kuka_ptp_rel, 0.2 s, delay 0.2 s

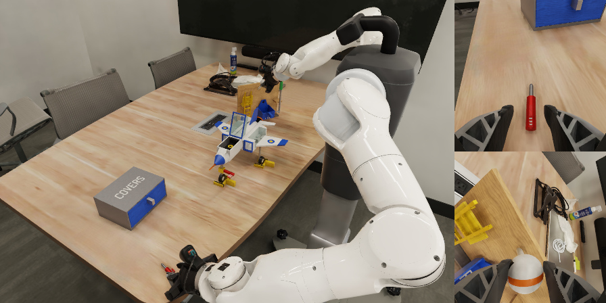R joints 41 -18 -63 -119 93 39 -58, 469 -429 226, 67 -50 -55, 9 -68 72, 33. L joints 152 -41 -125 -95 -47 -1 -28, 287 488 48, 80 -19 -58, -23 -97 0, 31. Camera -65 823 744, 42 -71 -56, -86 -51 0

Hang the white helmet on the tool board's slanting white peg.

R: PTP_REL {A1 0.00, A2 -0.03, A3 -0.02, A4 0.04, A5 0.00, A6 0.02, A7 0.10}
R: GRIP(0.0)
L: GRIP(31.0)
